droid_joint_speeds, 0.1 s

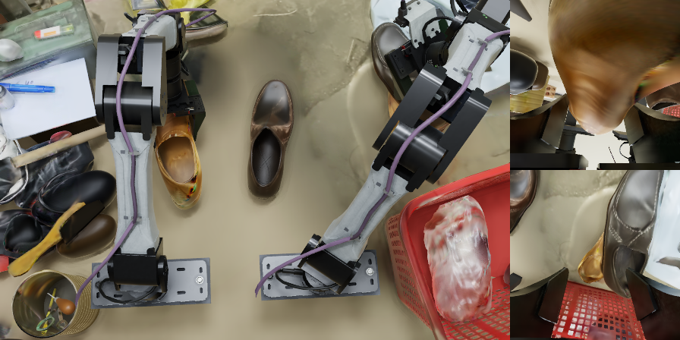R joints -37 123 91 -52 -26 -67, 356 -360 209, 33 30 -90, 54 -84 -8, 86. L joints -5 145 95 -65 -2 -18, 301 118 107, -43 8 -90, 17 -97 -16, 77. Camera -80 -31 1245, 26 -1 -97, -5 -100 0

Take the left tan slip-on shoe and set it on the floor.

[-0.11, 0.34, 0.45, -0.12, 0.03, 0.17, 0.00, 0.00, 0.14, 0.02, 0.19, -0.02, 0.05, 0.58]
